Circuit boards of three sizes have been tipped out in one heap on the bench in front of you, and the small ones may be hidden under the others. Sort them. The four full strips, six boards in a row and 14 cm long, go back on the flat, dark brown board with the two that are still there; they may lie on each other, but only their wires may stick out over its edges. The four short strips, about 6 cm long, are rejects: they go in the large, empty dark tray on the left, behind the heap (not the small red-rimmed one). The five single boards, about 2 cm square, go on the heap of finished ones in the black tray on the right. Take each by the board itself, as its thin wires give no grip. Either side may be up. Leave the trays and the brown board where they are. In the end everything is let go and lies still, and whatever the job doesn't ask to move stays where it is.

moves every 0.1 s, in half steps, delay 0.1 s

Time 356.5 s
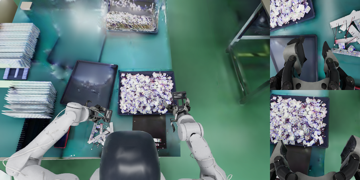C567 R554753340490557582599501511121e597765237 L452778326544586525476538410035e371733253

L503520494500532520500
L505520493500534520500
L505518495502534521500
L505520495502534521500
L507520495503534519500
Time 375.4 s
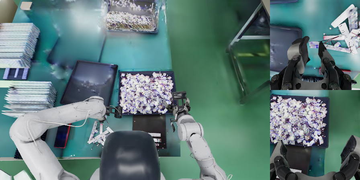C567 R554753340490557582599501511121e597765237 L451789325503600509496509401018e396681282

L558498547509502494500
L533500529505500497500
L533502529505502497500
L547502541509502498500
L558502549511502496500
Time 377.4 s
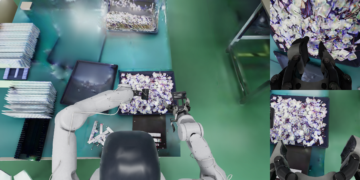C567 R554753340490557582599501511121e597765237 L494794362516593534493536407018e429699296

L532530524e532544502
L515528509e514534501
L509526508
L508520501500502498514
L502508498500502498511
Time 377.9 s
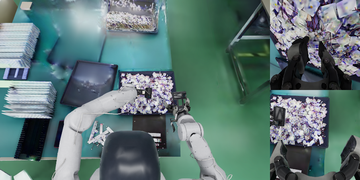C567 R554753340490557582599501511121e597765237 L499800367517592536493538408019e435707297

L498504500500500500507
hold
hold
hold
L500480500
L500456500
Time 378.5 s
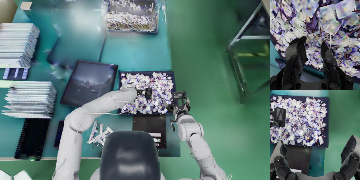C567 R554753340490557582599501511121e597765237 L499800367517592536493538408028e434706296

L488424486
L473408469
L481438480
L497474495
L502498498
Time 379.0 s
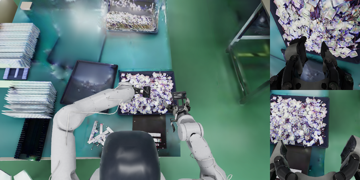C567 R554753340490557582599501511121e597765237 L495786363518591536493538408028e427697296

Le496508501
hold
hold
hold
hold
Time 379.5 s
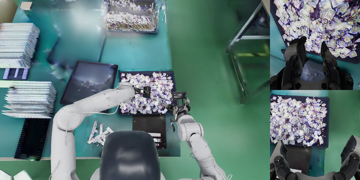C567 R554753340490557582599501511121e597765237 L496786363518591536493538408028e426697296

L488500488499510504500
L476502475497522508500
L460504462496530509500
L449504456496534509500
L446506449496536511500
L448504452496536511500
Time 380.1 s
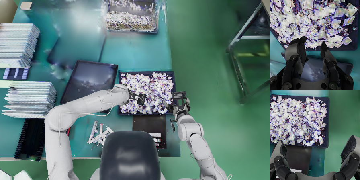C567 R554753340490557582599501511121e597765237 L487787354519594529468533411028e418694294

L448504450496536509500
L446504451496536509500e448490482
L449506448496536511500
L450508450496536511500
L450508450496536511500
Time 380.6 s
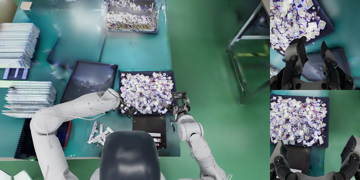C567 R554753340490557582599501511121e597765237 L474789341517597519437525426028e406690290

L448508450496534509500
L449508448496536509500e481462480
L448508450496536511500e493454480
L444506453495536513500
L446508451496536511500
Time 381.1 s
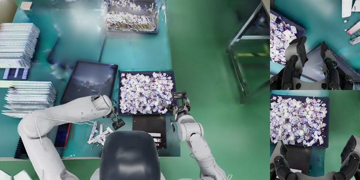C567 R554753340490557582599501511121e597765237 L461792328512599509414515451028e400683285

L448512452496536511500e499464484
L455512455496532509500e510460488
L465506471498522510500
L472506476499518508500
L480508478499518506500
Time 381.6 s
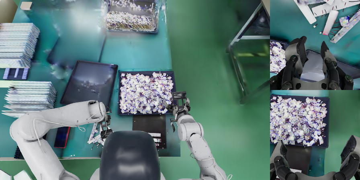C567 R554753340490557582599501511121e597765237 L450794318506600504403506475028e399677282

L480508478497514504500
L485506483497512504500e513482496
L486504487499510504500e514482499
L488502490499510504500
L491506492500510502500
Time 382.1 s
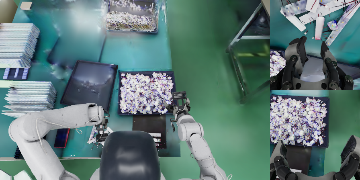C567 R554753340490557582599501511121e597765237 L446796313502600501401503486028e401674281

L493508493500510502500
L494508491497512504500
L496508491497512504500
L497506495500508502500
L498504498
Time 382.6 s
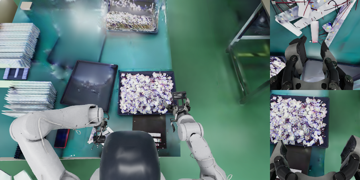C567 R554753340490557582599501511121e597765237 L444798312500600500400500494028e402674282

hold
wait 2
L502516498
L502532498
L500534500
L500530500
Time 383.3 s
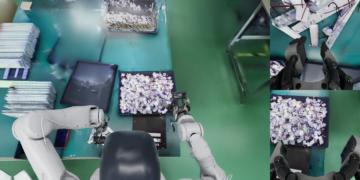C567 R554753340490557582599501511121e597765237 L444802311500600500400500496028e403676283

L500522502
L500518502
L499512504
L500508502
L500504502
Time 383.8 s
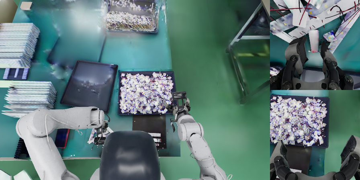C567 R554753340490557582599501511121e597765237 L444807311500600500400500496028e404679286

hold
L499500504502500500494
L499500504502500500494
L500500500500500500488
L500500500500500500488
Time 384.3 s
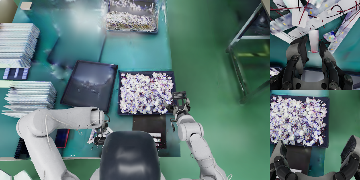C567 R554753340490557582599501511121e597765237 L444807311500600500400500496022e404680286

L500500500500500500489
L500500500500500500491
L500500500500500500494
L500500500500500500494
L500494500500500500504
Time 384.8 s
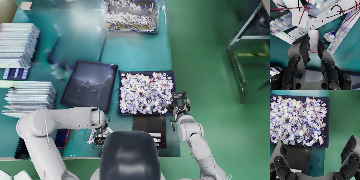C567 R554753340490557582599501511121e597765237 L444807311500600500400500496016e404679285

L500486500
L500468500
L502456502
L501446504
L502440502
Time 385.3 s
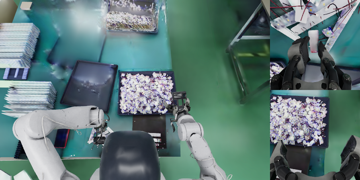C567 R554753340490557582599501511121e597765237 L444801311500600500400500496016e403676283

L502462502
L502486502
hold
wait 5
L492488521502490498500
L484478542506480499500
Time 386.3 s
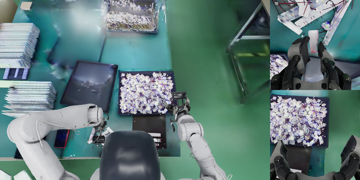C567 R554753340490557582599501511121e597765237 L444794311500600500400500494016e402671280

L474480564511476498500
L473490568509476498500
L471494570509476498500
L469500568509476498500
L469502568509476498500
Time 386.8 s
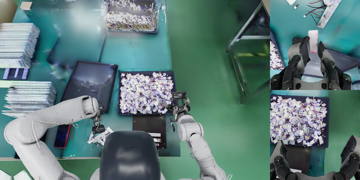C567 R554753340490557582599501511121e597765237 L438791327501600508403503474016e399672279

L470504566507478497500
L471506568507478497500
L471508568509476498500
L473510566508478499500
L474512564506478499500
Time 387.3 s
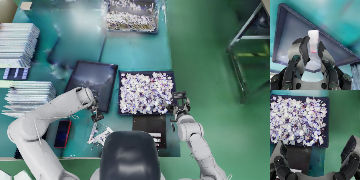C567 R554753340490557582599501511121e597765237 L430791344501599515411508455016e398678282

L471514568507478497500
L472514566509478498500
L472520564508478499500
L474524564508478499500
L472526562507478497500
